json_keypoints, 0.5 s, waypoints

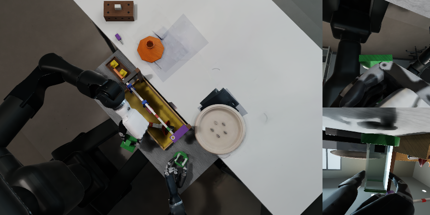R 428 -211 22, 92 34 -18, -36 93 -11, 40, tips -14 80 179, -17 138 189, -23 87 125, -40 84 125, -57 84 116. L 316 -23 167, -71 -37 -60, 45 -89 2, 16, tips 21 100 169, 22 143 173, 26 104 118, 46 107 114, 62 108 107. Camera 437 -63 1102, 6 8 -100, 80 -61 0
{"right": {"points": [317.6, -251.6, 43.7, 439.2, -238.6, 25.4, 417.7, -183.5, 18.7], "thumb": [-13.6, 80.0, 178.9], "index": [-16.5, 137.9, 188.6], "middle": [-22.6, 86.9, 125.2], "ring": [-39.7, 83.9, 125.0], "little": [-57.3, 83.7, 116.4]}, "left": {"points": [401.6, 20.6, 239.4, 324.3, -39.3, 167.6, 308.3, -7.4, 167.0], "thumb": [21.3, 99.6, 168.5], "index": [22.4, 142.8, 173.2], "middle": [25.8, 104.4, 118.1], "ring": [46.3, 106.8, 113.8], "little": [61.7, 108.2, 107.3]}}

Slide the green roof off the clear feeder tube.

{"right": {"points": [318.7, -249.7, 31.6, 433.0, -217.6, 11.8, 425.7, -199.1, 9.6], "thumb": [-13.6, 79.8, 178.9]}, "left": {"points": [401.6, 20.5, 239.4, 320.8, -32.3, 167.4, 311.9, -14.4, 167.1], "thumb": [21.4, 99.6, 168.5]}}
